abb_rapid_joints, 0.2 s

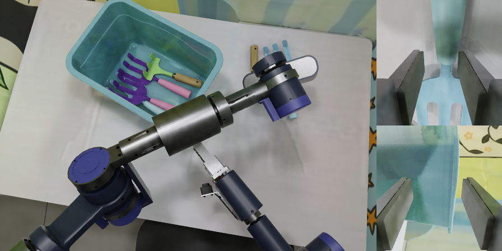R joints 92 -98 -115 -107 -5 26 -90, 389 63 161, 77 63 -9, 7 6 100, 39. L joints 18 111 -25 -29 -52 63 103, 596 -165 34, 24 -36 -90, -19 89 -41, 26. Camera 304 56 780, 21 5 -98, 5 -100 -4
T_ROB_R: MoveAbsJ [92.2,-97.7,-115.2,-106.6,-4.6,25.7,-90.5], vmax, fine, tool0;
T_ROB_R: g_MoveTo 39.2;
T_ROB_L: MoveAbsJ [17.9,111.0,-25.0,-29.3,-52.3,62.6,103.2], vmax, fine, tool0;
T_ROB_L: g_MoveTo 25.8;

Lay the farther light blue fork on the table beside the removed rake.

T_ROB_R: MoveAbsJ [92.2,-97.7,-115.2,-106.7,-4.7,25.8,-90.3], vmax, fine, tool0;
T_ROB_R: g_MoveTo 39.7;
T_ROB_L: MoveAbsJ [17.9,110.1,-25.2,-31.3,-52.1,63.6,102.5], vmax, fine, tool0;
T_ROB_L: g_MoveTo 39.5;
